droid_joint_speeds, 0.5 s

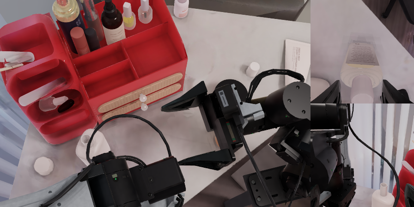R joints 41 45 14 43 -51 10, 104 -48 264, -3 99 14, 100 4 -1, 92. L joints -83 85 66 -71 1 29, 26 65 110, -1 0 -100, -93 38 1, 45. Camera -39 24 829, 34 -8 -94, -23 -97 0

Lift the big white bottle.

[0.05, 0.05, 0.14, -0.22, 0.08, -0.06, 0.06, -0.05, -0.04, 0.28, -0.20, -0.05, -0.06, 0.54]
